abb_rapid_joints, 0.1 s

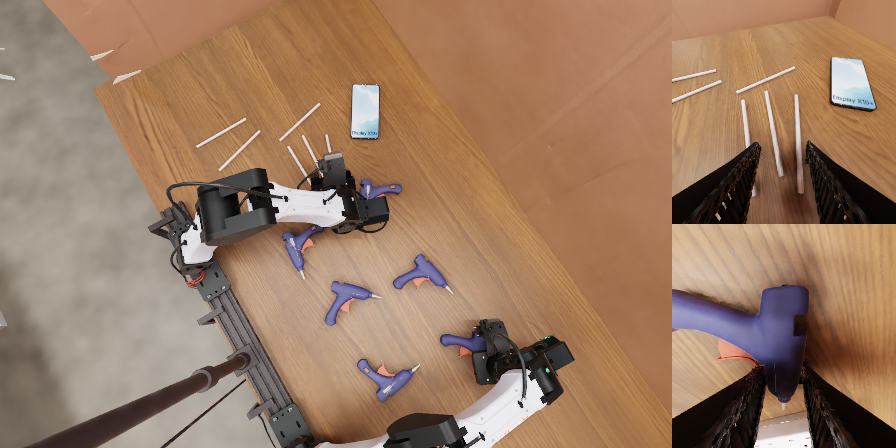R joints -6 139 114 -69 0 -71, 455 -307 16, -2 -2 -100, 91 -41 -1, 31. L joints -20 118 70 -42 -57 -90, 377 272 55, 26 79 -55, 95 -32 -2, 45. Camera 218 -18 999, 11 17 -98, 85 -52 1
T_ROB_R: MoveAbsJ [-6.5,138.9,114.0,-68.7,0.5,-71.5], vmax, fine, tool0;
T_ROB_R: g_MoveTo 30.7;
T_ROB_L: MoveAbsJ [-19.6,118.1,70.0,-42.4,-57.2,-89.8], vmax, fine, tool0;
T_ROB_L: g_MoveTo 44.5;

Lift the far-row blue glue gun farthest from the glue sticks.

T_ROB_R: MoveAbsJ [-7.1,139.7,114.7,-68.2,-0.1,-81.9], vmax, fine, tool0;
T_ROB_R: g_MoveTo 0.0;
T_ROB_L: g_MoveTo 43.6;
